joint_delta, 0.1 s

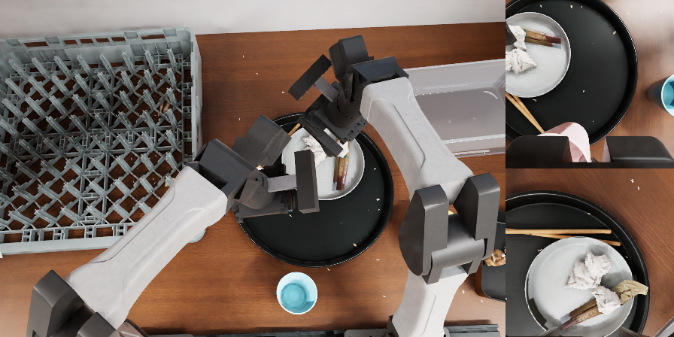R joints 12 117 100 -62 -9 -34, 394 -158 117, 16 19 -97, 74 -68 -1, 65. L joints -40 95 82 -61 15 48, 250 21 163, 5 -37 -93, -100 -1 -5, 4. Camera 37 17 902, 36 1 -93, -3 -100 -2

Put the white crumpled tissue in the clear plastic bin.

R504513512510516517499 L493482469528492485496
